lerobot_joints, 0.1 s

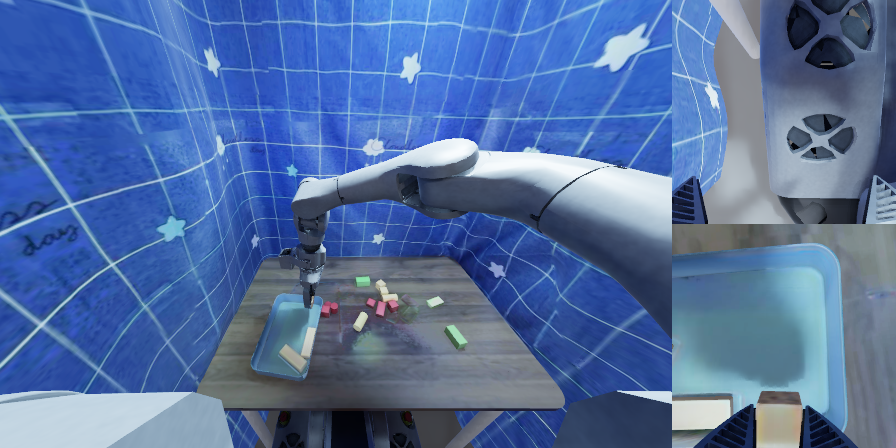R joints 26 6 -112 -68 82 -65 21, 321 124 92, 2 9 -100, 99 -17 0, 32. L joints 117 0 0 -106 -1 55 1, -89 241 -283, 7 2 -100, 1 -100 -2, 119. Base. Camera -121 23 648, 87 1 -49, 0 -100 -1
{"right_j1.pos": 25.6, "right_j2.pos": 6.5, "right_j3.pos": -111.6, "right_j4.pos": -67.9, "right_j5.pos": 81.8, "right_j6.pos": -64.8, "right_j7.pos": 21.1, "right_grip.pos": 26, "left_j1.pos": 117.0, "left_j2.pos": 0.5, "left_j3.pos": -0.4, "left_j4.pos": -105.9, "left_j5.pos": -0.7, "left_j6.pos": 54.8, "left_j7.pos": 1.2, "left_grip.pos": 99, "forward.pos": 0.0, "left.pos": 0.0, "turn_left.pos": 0.0}

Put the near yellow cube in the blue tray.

{"right_j1.pos": 25.4, "right_j2.pos": 7.8, "right_j3.pos": -111.2, "right_j4.pos": -67.0, "right_j5.pos": 80.7, "right_j6.pos": -65.2, "right_j7.pos": 22.1, "right_grip.pos": 16, "left_j1.pos": 117.0, "left_j2.pos": 0.5, "left_j3.pos": -0.4, "left_j4.pos": -105.9, "left_j5.pos": -0.7, "left_j6.pos": 54.8, "left_j7.pos": 1.2, "left_grip.pos": 99, "forward.pos": -0.1, "left.pos": 0.0, "turn_left.pos": 0.0}
